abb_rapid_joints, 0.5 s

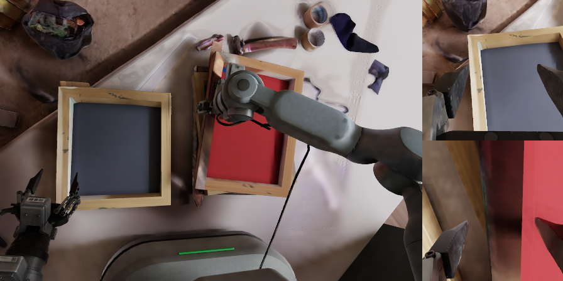R joints -5 71 -64 73 145 -19 68, 435 -37 110, -2 -2 -100, -15 -99 2, 70. L joints 130 -64 -56 -124 -32 10 11, 260 360 264, 78 -11 -62, -13 -99 2, 70. Camera 294 198 940, 7 -28 -96, 0 -96 28
T_ROB_R: MoveAbsJ [-4.8,71.5,-64.3,73.0,144.9,-19.1,67.9], vmax, fine, tool0;
T_ROB_R: g_MoveTo 70.2;
T_ROB_L: MoveAbsJ [130.4,-63.5,-56.4,-124.0,-31.5,10.4,11.3], vmax, fine, tool0;
T_ROB_L: g_MoveTo 70.1;

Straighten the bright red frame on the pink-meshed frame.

T_ROB_R: MoveAbsJ [-5.7,72.1,-64.7,71.3,144.1,-19.5,66.8], vmax, fine, tool0;
T_ROB_R: g_MoveTo 70.4;
T_ROB_L: g_MoveTo 69.8;
